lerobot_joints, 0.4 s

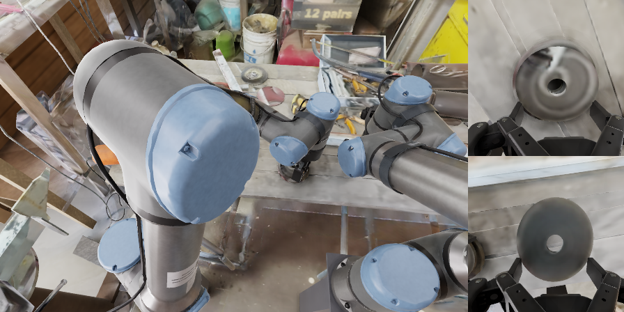R joints -69 -76 -142 -51 90 30, 330 -295 72, 0 0 -100, -17 -98 0, 86. L joints -127 -111 -116 -43 90 -102, 336 -137 13, 1 0 -100, 91 -42 0, 87. Camera -111 -4 765, 54 11 -83, 12 -99 -6
{"right_j1.pos": -69.3, "right_j2.pos": -76.0, "right_j3.pos": -142.4, "right_j4.pos": -51.4, "right_j5.pos": 90.3, "right_j6.pos": 29.8, "right_grip.pos": 98, "left_j1.pos": -126.7, "left_j2.pos": -110.8, "left_j3.pos": -116.5, "left_j4.pos": -43.0, "left_j5.pos": 90.4, "left_j6.pos": -102.3, "left_grip.pos": 99}

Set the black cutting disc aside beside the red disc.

{"right_j1.pos": -68.5, "right_j2.pos": -77.6, "right_j3.pos": -141.3, "right_j4.pos": -50.9, "right_j5.pos": 90.3, "right_j6.pos": 30.8, "right_grip.pos": 86, "left_j1.pos": -124.9, "left_j2.pos": -108.9, "left_j3.pos": -113.7, "left_j4.pos": -47.6, "left_j5.pos": 90.4, "left_j6.pos": -101.7, "left_grip.pos": 100}
